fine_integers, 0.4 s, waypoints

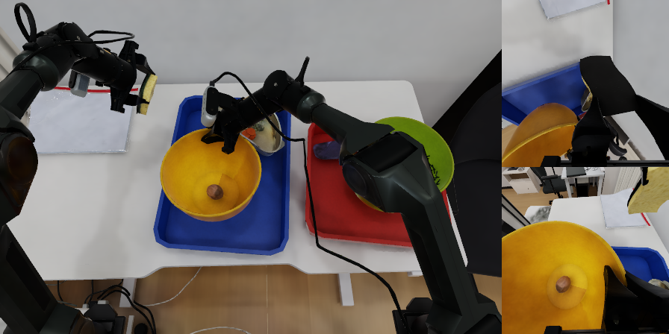R 418 112 197, -4 73 -68, 100 0 -5, 8. L 499 246 275, 37 -30 -88, 87 -22 44, 55. Camera 7 17 849, 45 -1 -89, -1 -100 0
41764,11209,19685,-17405,-17023,-7000,829,49945,24575,27514,21322,15806,1611,5458

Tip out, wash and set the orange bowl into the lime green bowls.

44886,7800,17598,-20046,-12160,-5461,0,49947,24561,27513,21315,15807,1604,1794
